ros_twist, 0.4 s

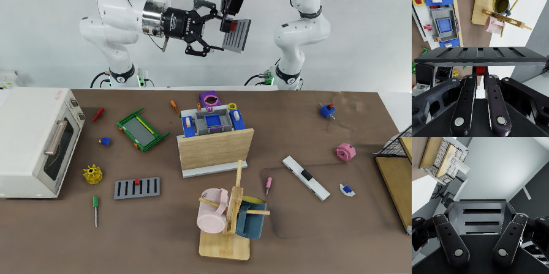R 401 37 479, 19 98 -11, -54 19 82, 72. L 449 29 532, 54 -21 -82, 84 15 52, 12. Camera 1031 -35 884, -58 3 -81, 1 100 2

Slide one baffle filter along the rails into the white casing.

right_twist: {linear: {x: 0.000, y: -0.003, z: 0.000}, angular: {x: 0.00, y: 0.00, z: 0.00}}
right_gripper: {position: 0.087}
left_twist: {linear: {x: -0.003, y: 0.001, z: 0.002}, angular: {x: 0.00, y: -0.01, z: 0.00}}
left_gripper: {position: 0.000}
